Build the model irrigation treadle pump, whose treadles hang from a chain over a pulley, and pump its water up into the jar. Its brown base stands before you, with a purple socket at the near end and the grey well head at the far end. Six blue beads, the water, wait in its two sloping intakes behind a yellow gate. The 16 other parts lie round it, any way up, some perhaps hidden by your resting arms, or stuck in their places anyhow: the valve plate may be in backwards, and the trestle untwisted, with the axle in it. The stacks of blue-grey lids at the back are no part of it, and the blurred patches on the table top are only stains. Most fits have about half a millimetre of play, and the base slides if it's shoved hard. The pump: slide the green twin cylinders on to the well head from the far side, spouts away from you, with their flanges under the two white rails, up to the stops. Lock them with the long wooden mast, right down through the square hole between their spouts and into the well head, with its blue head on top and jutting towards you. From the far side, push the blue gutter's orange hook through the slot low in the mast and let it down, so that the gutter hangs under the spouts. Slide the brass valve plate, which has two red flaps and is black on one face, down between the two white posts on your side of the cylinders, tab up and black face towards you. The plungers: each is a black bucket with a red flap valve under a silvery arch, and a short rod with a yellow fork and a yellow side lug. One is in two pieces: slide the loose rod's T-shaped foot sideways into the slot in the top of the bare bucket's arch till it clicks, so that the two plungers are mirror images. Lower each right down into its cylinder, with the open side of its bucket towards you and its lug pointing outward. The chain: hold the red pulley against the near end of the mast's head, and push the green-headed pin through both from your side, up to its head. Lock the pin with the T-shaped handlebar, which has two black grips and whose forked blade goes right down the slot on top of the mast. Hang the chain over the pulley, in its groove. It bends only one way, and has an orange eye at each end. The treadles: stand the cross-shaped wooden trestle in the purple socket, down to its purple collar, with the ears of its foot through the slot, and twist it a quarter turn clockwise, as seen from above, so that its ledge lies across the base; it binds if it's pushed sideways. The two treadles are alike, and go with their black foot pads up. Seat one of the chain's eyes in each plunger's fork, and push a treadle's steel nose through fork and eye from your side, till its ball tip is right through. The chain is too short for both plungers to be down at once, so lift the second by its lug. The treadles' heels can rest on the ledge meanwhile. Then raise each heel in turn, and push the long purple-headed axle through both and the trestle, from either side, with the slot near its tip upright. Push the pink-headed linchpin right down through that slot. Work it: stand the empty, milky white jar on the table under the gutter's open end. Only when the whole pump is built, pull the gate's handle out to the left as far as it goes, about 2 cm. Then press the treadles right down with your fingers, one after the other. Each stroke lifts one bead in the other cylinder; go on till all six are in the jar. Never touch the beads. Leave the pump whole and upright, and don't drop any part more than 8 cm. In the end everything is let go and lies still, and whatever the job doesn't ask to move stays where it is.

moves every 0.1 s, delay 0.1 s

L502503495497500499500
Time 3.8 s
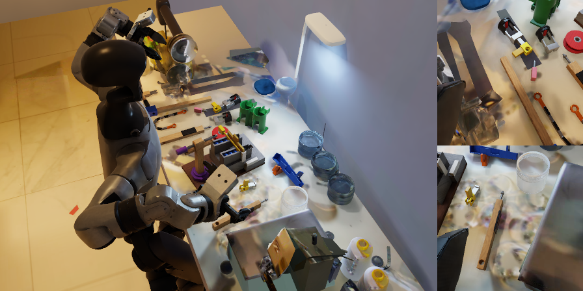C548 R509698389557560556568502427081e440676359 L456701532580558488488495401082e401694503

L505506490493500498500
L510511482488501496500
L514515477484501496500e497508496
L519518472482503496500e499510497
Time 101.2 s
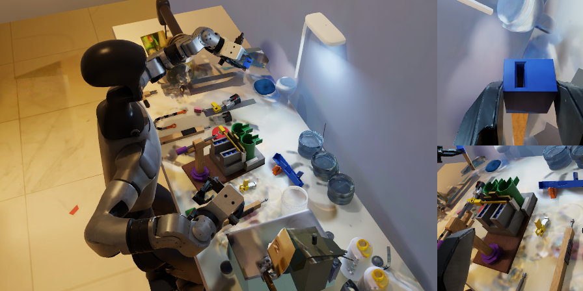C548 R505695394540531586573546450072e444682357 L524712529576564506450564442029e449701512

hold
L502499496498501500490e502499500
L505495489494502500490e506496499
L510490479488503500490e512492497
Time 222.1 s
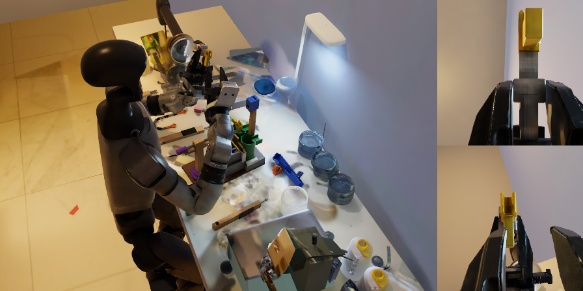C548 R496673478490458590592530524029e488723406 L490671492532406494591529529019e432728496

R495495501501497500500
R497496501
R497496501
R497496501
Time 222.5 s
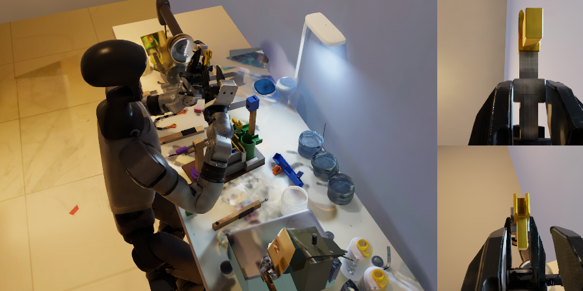C548 R494673478487458590591531528029e488723407 L490671492532406494591529529019e432728496

R497496501
R497496500
R497496500
R497496500
R497496501
R497495501
R497496501
R497496501
R497496500
R497496501
R497496501
R497496501
R497496501
R497496501
R498497500
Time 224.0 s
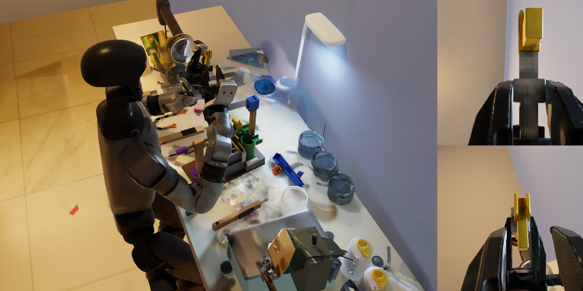C548 R494673479487458590591530528029e488722407 L490671492532406494591529529019e432728496

R499498500
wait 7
R499496507
R498493512499500500500
R499496512
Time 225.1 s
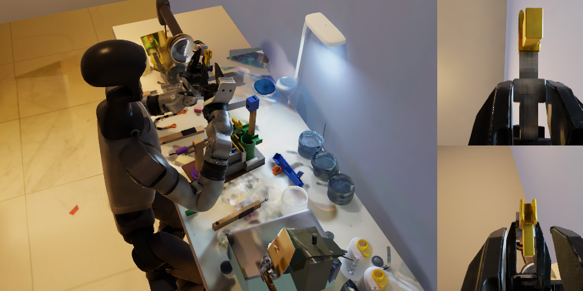C548 R493671480486457589591530529029e489722408 L490671492532406494591529529019e432728496

R500499511
R500499510
R500498510
R501499507
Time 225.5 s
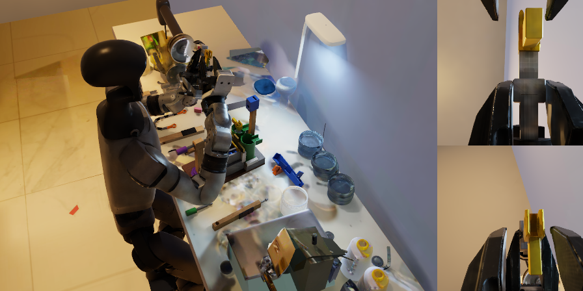C548 R492669483485458589591530530029e490720412 L490671492532406494591529529019e432728496

R501499507
R501498507
R501497508
R502498507
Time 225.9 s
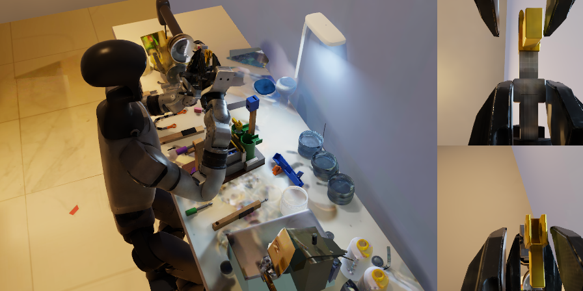C548 R491668486485458589591530529029e490719414 L490671492532406494591529529019e432728496

R502499504500501500470
R502500502500501500470
R501500501500500499485
R500500501500500499488
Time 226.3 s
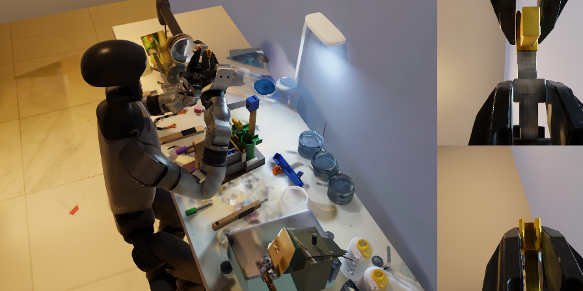C548 R492668487486458590591531529013e491719415 L490671492532405494591529529019e432728496

R500500500500500499488
R500500500500500499487
hold
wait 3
L501500500500500500518
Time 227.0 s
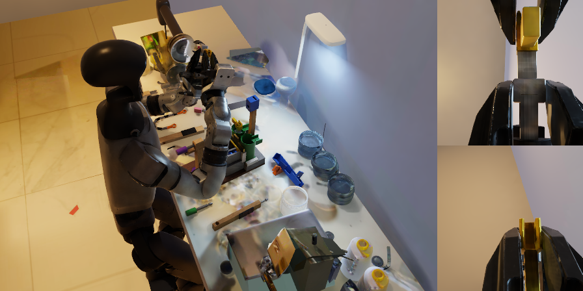C548 R492668487485458590591530529013e491718415 L489671492532405494591529529019e432728496

L500500500500500500518
L500500500500500500513
hold
hold
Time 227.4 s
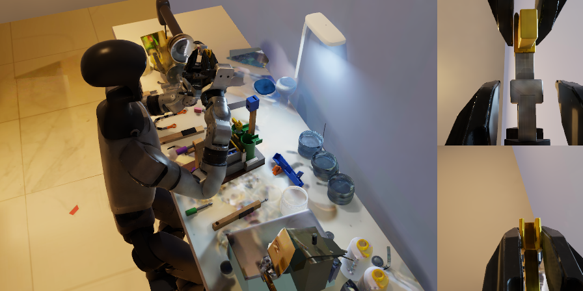C548 R492668487485458589591530530013e491718415 L490671491532406494591529529035e432728496

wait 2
L497507501
L495514501
L496516501
L498510501
L498509501
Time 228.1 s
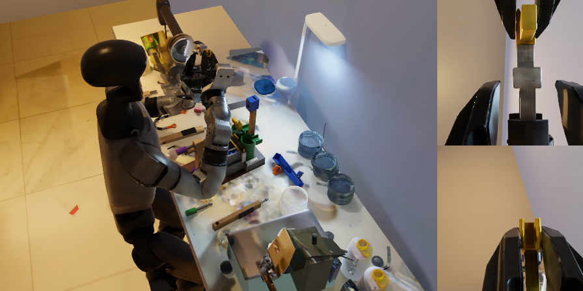C548 R492668487485458589591530529013e491718415 L488675492532406494591529529035e430729495

L498509501
L498509501
L498508500
L499508500
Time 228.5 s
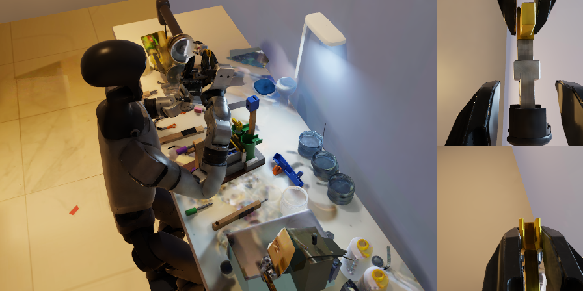C548 R492668487485458590591530529013e491718415 L487677492532405494591529529035e429729495

L499508500
L499507501
L499507501
L499505500
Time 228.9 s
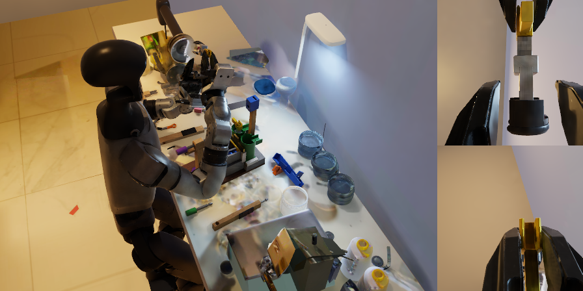C548 R492668487485458590591530529013e491718415 L486679492532405494591529529035e428729494

L500503500
hold
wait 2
L501502502500499502500e497500500
L502505507502497507500e490498501
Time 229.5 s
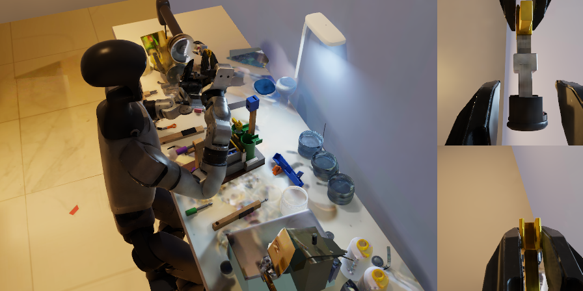C548 R492668487485458590591530529013e491718415 L486680492532406494591529529035e427729494

L503509513504494514500e481495502
L502512519507492520500e472491503
L501514521509490525500e466486503
L500517522512489530500e463481503
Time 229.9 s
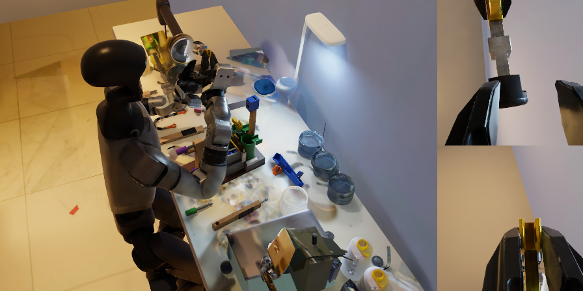C548 R492668487485458590591530529013e491718415 L488685498552415494581546537035e419727494

L499519521514488533500e463477503
L498521520516489534500e465473502
L497521517516489534500e469472502
L496521515516490532500e474472502
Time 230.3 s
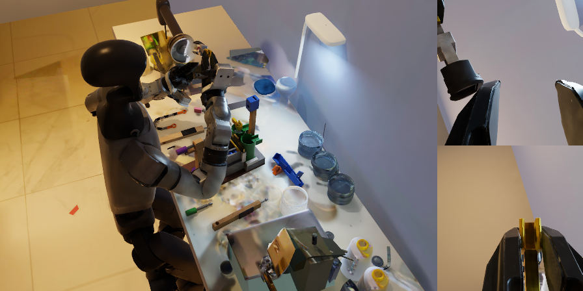C548 R492668487485458590591530529013e491718415 L487695505584446492549568554035e406719495

L494518512515492528500e480474501
L495514510512494522500e486479501
L496508507508496514500e492486501
L498502504505498506500e496493501
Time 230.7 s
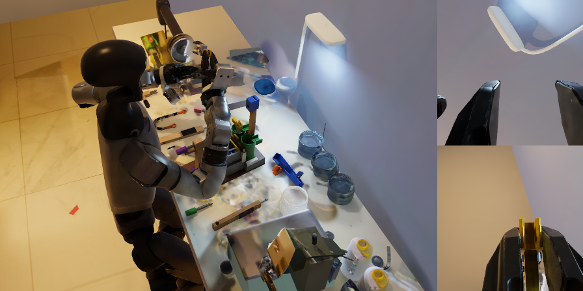C548 R492668487485458590591530529013e491718415 L486702509597478494520571568035e399710495

L499499502503499502500
L499499502
hold
hold
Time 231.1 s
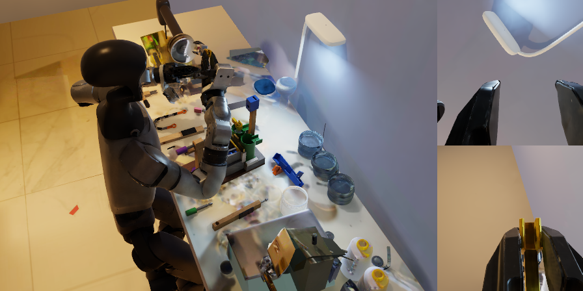C548 R492668487485458590591530529013e491718415 L485702509598481494518569570035e399709495

hold
hold
L499499501502500500500e499498500
L497497500505501501500e498495500
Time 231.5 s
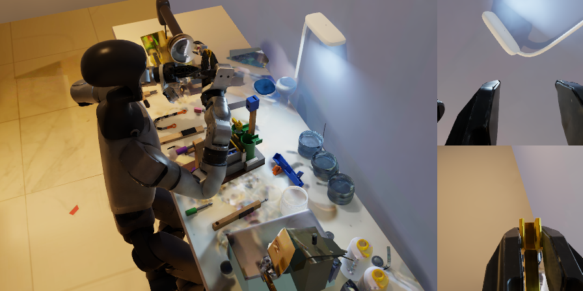C548 R492668487485458590591530529013e491718415 L485702510598481495517569571035e398709495

L494494498510502502500e495491500
L492492497516503504500e493486500
L491489494521504506500e493482501
L490488492525506507500e492478501
